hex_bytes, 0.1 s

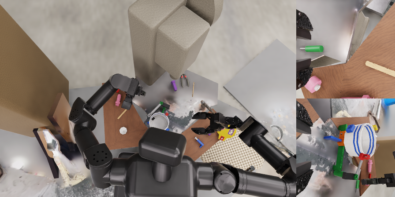R 273 1171 246, -81 57 11, 13 0 99, 54. L -54 1246 472, 10 96 25, -93 0 36, 37. Camera 1302, 1 95 32, 100 -1 0

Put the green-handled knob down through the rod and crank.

80080080080080080055C80680484F80280C8038F9
